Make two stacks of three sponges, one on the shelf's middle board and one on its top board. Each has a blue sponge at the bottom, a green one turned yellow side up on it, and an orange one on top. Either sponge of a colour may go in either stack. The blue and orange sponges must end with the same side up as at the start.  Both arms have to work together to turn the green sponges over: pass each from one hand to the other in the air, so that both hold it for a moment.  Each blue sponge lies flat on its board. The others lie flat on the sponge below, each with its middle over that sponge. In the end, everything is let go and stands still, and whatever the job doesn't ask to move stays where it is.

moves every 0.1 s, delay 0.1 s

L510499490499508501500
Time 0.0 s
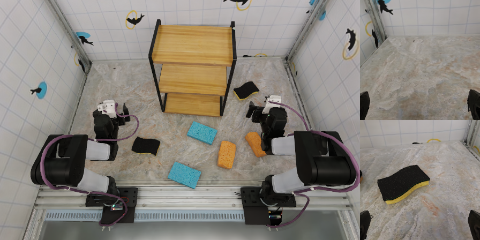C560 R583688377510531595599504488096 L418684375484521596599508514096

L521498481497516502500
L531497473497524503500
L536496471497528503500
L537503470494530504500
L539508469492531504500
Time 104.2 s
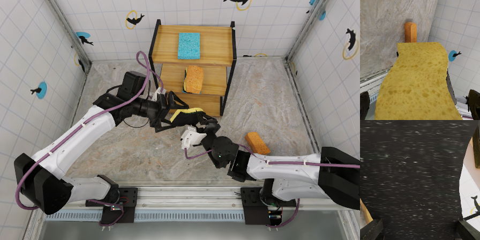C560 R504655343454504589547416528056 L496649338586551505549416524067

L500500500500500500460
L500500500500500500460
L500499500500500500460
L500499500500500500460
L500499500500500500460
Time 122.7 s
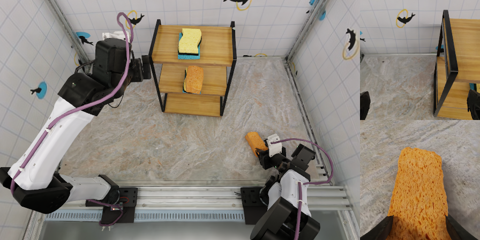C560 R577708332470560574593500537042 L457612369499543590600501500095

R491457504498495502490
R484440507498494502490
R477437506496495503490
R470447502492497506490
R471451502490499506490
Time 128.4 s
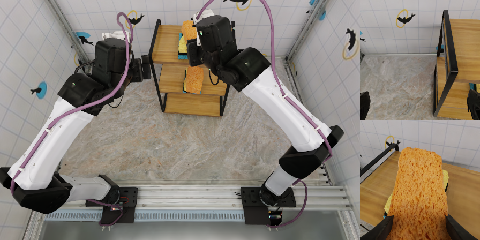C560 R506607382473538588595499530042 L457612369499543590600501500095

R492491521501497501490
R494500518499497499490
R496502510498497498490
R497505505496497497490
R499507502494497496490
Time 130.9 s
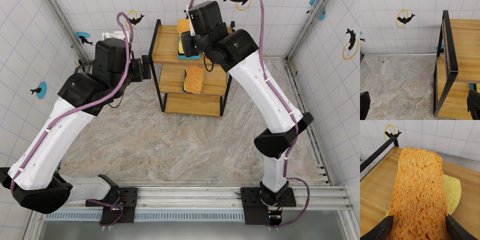C560 R503611391472549583595499532042 L457612369499543590600501500095

R501495499
R501496499
R501496499501500500537
R501496499501500500537
R501496499501500500530
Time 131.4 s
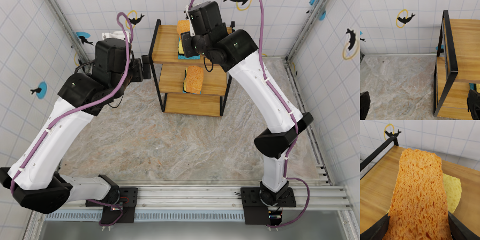C560 R503611391472549583595499532077 L457612369499543590600501500095

R501496499
R500496499
R500496499
R501496499
R505489486
R509483473
R513477462
R517480455500501501518
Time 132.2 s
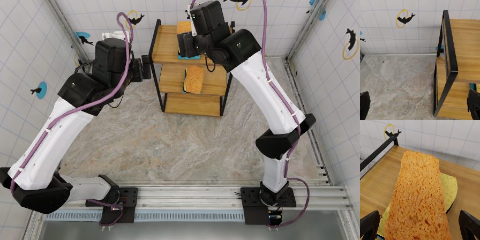C560 R505607386471548583594499533077 L457612369499543590600501500095

R516491456499502500518
R514503463498503499509
R511509473497504498500
R508509480498504498500
R507509485498504499500
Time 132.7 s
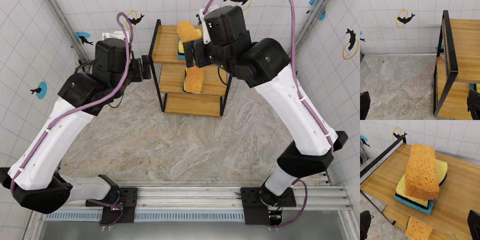C560 R510602370469547583594499535095 L457612369499543590600501500095

R507508487498504499500
R507506489498504500500
R506505490499504500500
R506507490498503499500
R505507491498503499500
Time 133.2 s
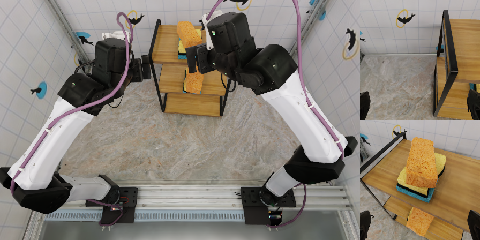C560 R511602366470547583594499534095 L457612369499543590600501500095

R505507491499503499500
R504508493499503499500
R503507495499503499500
R502505499499504500500
R502506500499504499500
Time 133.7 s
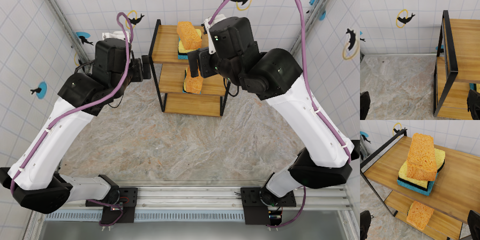C560 R512602364470547583594499534095 L457612369499543590600501500095

R501506500499503499500
R501506500499503499500
R501506500
R501505501
R501504501
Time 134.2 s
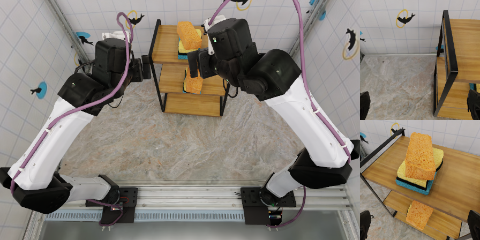C560 R513603363472547584595499532095 L457612369499543590600501500095

R500503500
R499503500
hold
hold
hold
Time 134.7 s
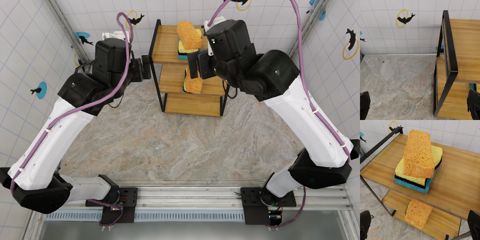C560 R513603363473548584595499531095 L457612369499543590600501500095

hold
hold
hold
hold
hold
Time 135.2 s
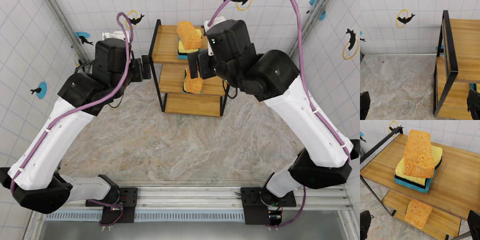C560 R513603363473548584595499531095 L457612369499543590600501500095

hold
hold
hold
hold
hold
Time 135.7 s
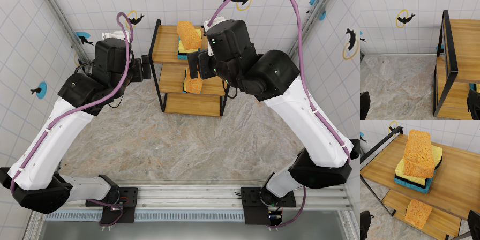C560 R513603363473548584595499531095 L457612369499543590600501500095

done
